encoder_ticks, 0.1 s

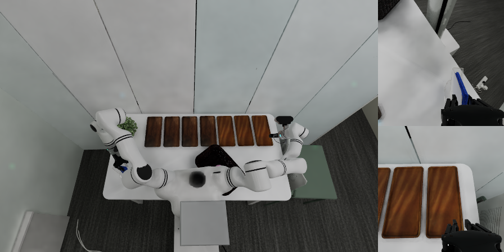R joints 17 79 -77 -48 -120 -69 148, 360 -535 84, 35 1 -94, 0 -100 -1, 17. L joints -83 -62 76 -73 157 63 -2, 138 420 169, -41 -16 -90, -79 55 27, 20. Camera -186 23 1305, 46 1 -89, -1 -100 -2
2244,2948,1168,1503,684,1268,3732,17,1105,1348,2918,1216,3835,2766,2031,20

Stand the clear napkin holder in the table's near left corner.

2244,2948,1168,1503,684,1268,3732,18,1153,1360,2920,1270,3835,2798,2051,0
